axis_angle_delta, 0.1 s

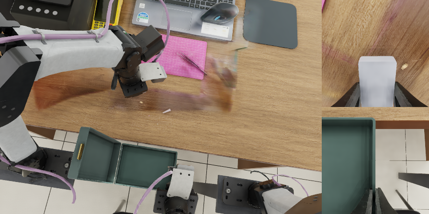R -3 -73 34, 55 2 -83, 0 -100 -2, 3. L 255 86 41, 1 -7 -100, -87 -49 3, 33. Camera 3 11 705, 30 -2 -95, 15 -99 7

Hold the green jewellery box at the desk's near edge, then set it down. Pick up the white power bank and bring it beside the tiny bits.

right position: 0.4 0.1 0.9; rotation: -0.20 -0.96 -0.21 2.8; gripper: 0.0
left position: 0.7 -0.8 0.6; rotation: -0.19 -0.70 0.69 1.6; gripper: 2.3
